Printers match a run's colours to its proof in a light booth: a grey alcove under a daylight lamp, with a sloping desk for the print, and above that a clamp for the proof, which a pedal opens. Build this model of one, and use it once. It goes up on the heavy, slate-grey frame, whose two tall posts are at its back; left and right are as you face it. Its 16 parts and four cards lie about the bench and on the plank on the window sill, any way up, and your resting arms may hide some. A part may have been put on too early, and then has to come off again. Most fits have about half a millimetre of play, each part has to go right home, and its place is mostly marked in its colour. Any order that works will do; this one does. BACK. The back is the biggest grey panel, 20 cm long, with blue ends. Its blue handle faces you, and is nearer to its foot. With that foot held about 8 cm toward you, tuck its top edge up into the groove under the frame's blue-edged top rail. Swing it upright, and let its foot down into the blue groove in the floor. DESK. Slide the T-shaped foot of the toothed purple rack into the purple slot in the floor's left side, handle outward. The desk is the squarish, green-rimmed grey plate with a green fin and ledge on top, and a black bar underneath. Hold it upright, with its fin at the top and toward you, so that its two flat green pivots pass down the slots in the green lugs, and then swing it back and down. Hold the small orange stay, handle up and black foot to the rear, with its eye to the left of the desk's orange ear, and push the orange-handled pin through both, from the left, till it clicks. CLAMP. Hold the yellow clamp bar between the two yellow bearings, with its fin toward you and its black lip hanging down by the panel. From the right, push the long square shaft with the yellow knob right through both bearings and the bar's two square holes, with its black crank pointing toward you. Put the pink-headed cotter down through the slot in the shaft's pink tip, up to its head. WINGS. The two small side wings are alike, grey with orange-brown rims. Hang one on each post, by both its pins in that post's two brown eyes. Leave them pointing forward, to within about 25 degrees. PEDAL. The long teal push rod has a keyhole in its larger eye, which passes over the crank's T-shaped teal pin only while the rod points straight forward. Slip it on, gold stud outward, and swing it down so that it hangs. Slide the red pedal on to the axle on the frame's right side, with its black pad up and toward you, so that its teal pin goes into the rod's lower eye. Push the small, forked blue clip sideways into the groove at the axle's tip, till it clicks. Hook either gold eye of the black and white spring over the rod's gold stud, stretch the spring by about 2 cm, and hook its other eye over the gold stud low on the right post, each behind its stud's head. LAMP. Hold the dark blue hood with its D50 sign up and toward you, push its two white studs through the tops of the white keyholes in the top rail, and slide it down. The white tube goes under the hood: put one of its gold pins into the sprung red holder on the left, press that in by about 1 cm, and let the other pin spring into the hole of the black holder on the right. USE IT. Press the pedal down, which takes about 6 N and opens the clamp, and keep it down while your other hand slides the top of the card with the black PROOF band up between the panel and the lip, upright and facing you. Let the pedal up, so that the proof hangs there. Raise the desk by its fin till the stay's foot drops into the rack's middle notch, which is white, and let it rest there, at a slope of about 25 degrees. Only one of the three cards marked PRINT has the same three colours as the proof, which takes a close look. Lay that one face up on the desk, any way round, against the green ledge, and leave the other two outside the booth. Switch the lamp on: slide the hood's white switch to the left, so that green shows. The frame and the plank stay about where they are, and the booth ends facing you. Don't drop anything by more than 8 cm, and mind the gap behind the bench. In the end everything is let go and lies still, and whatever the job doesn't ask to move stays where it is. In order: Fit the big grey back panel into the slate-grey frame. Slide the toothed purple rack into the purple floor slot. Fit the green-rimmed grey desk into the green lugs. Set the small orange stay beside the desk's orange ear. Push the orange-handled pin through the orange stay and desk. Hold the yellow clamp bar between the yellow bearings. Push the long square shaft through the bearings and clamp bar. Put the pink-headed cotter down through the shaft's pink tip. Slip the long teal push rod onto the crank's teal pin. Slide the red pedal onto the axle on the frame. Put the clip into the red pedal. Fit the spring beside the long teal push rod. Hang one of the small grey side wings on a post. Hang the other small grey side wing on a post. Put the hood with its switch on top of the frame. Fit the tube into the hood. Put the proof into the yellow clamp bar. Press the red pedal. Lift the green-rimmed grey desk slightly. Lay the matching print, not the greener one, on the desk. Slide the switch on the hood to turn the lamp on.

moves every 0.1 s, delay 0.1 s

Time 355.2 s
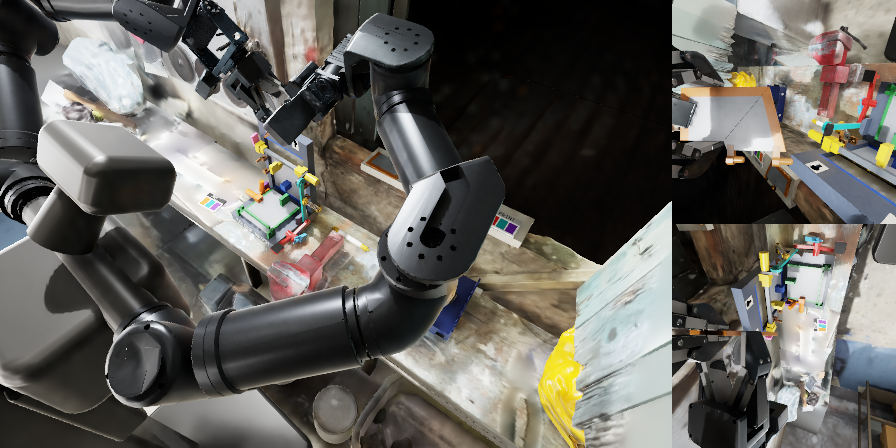C551 R480603409456570556432433530005e525582303 L477608410567568470541500591057e360567423

hold
L501500500501500500516
L501500500501500500516
L500500500500500500513
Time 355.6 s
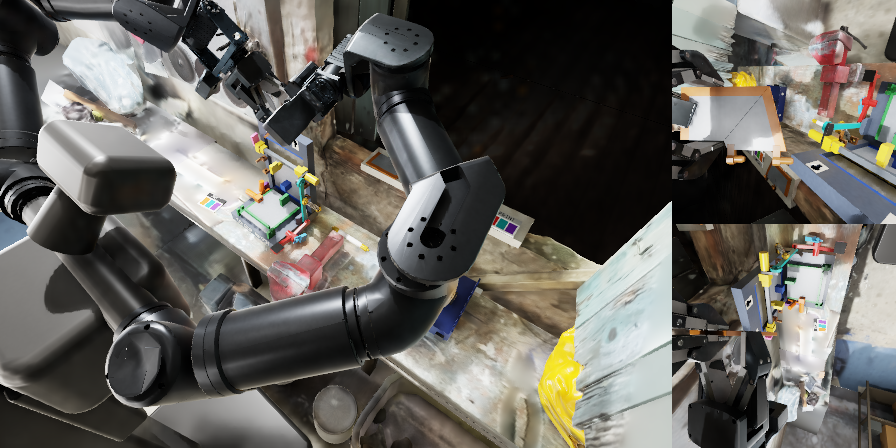C551 R480603409456570556432433530005e525582303 L477608411567568470540500591063e360567423

hold
hold
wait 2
L496497502
L492492503
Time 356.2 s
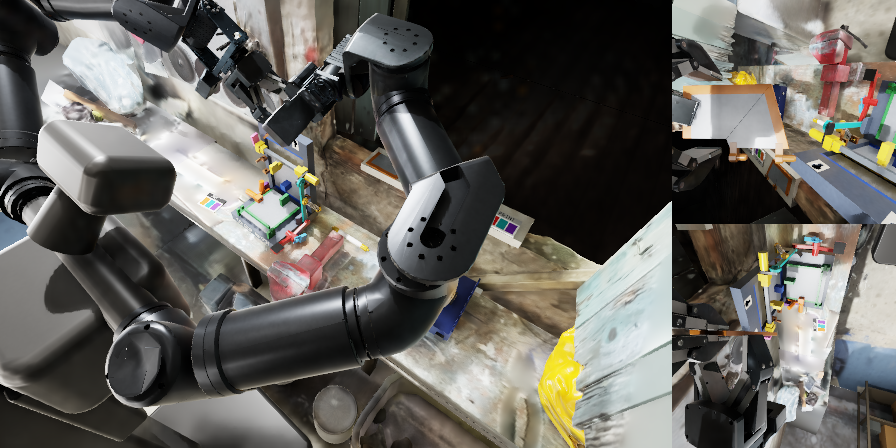C551 R480603409456570556432433530005e525582303 L477608410567568470541500591070e359567423

L489487506
L487485507
L492490505
L498495503
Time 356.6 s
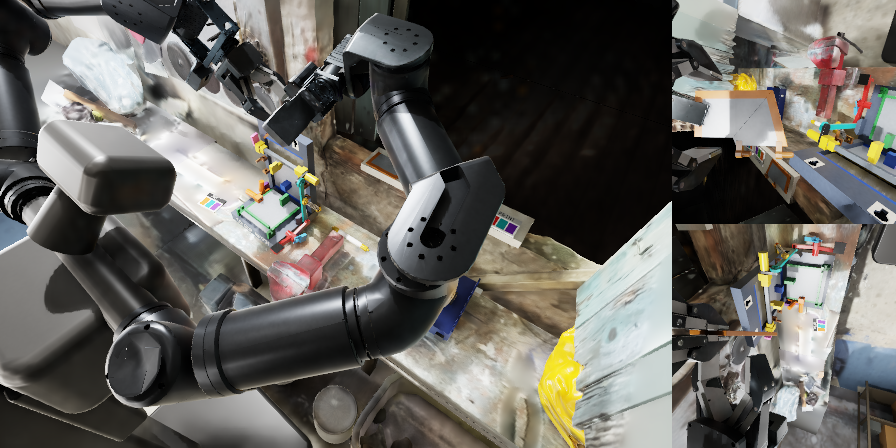C551 R480603409456570556432433530005e525582303 L473604412566569470541501591070e356567422

hold
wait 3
L498503502498499500500e497502501
L491511507490495499500e486511504
L483523514480490497500e472523507
